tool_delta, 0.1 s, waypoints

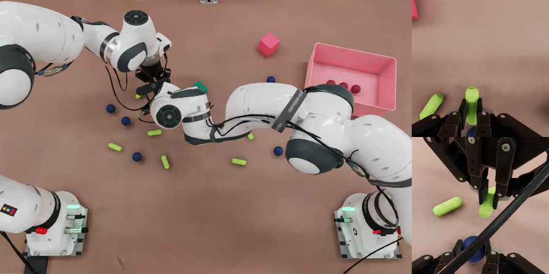R -197 1007 536, -25 79 56, 91 -1 42, 35. L -202 983 607, 0 100 0, 100 0 1, 17. Camera 1032, 0 93 36, 100 0 0

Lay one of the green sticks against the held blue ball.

R497498506500500500465 L489501515500500501483
